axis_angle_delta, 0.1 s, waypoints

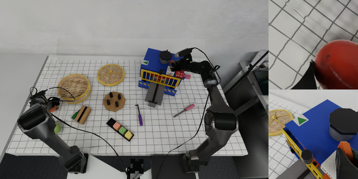R 496 -228 282, 70 42 -57, 51 -86 -1, 9. L 324 553 40, 34 26 -90, 61 -79 0, 73. Camera -104 22 910, 55 -2 -84, 0 -100 2

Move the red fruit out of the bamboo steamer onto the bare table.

right position: 0.0 0.0 0.0; rotation: -0.09 -0.33 -0.94 0.5; gripper: 0.0
left rotation: 0.27 0.73 0.63 0.3; gripper: 9.9
